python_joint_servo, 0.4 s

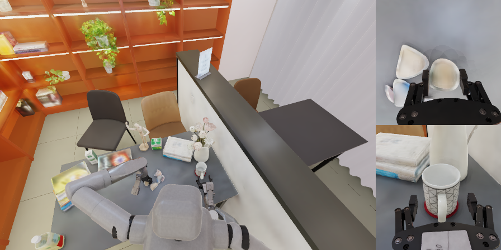R joints -20 49 -45 -132 22 -2 -48, 351 -129 123, 97 17 -16, 17 -98 1, 69. L joints -93 65 114 -112 35 -51 -57, 328 274 39, 0 0 -100, 21 98 0, 42. Camera -97 -16 1176, 66 2 -75, 7 -100 3
right.servo_j([-0.342, 0.855, -0.788, -2.298, 0.384, -0.034, -0.842])
right.gripper.move(0.069)
left.servo_j([-1.620, 1.137, 1.991, -1.950, 0.615, -0.885, -0.988])
left.gripper.move(0.042)

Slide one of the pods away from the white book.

right.gripper.move(0.070)
left.servo_j([-1.627, 1.223, 2.000, -1.966, 0.630, -0.902, -0.985])
left.gripper.move(0.000)
